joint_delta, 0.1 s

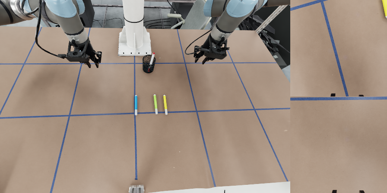R joints 34 -69 123 -105 112 65, 362 -229 176, 0 0 -100, 0 -100 0, 40. L joints -44 -95 -128 -80 -121 -40, 357 380 196, -6 2 -100, -27 -96 0, 41. Camera 802 9 703, -41 7 -91, 6 100 5

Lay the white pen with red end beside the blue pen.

L595351556622501484499
